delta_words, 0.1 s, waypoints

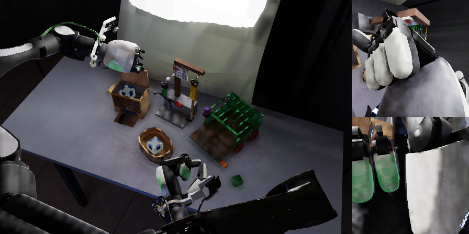R 68 744 433, 72 31 62, 65 0 -76, 0, tips 31 84 72, 35 62 76, 26 77 6, 42 73 -5, 58 70 -17. L -155 684 798, 15 90 41, 94 1 -35, 17, tips 19 -90 71, 21 -51 84, 10 -74 11, 26 -74 1, 43 -74 -10. Camera 880, 0 77 63, 100 0 0

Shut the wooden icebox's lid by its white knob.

R right 1 down 3 near 2 tipaway 0 L left 20 down 19 near 54 tipnear 1 close 17
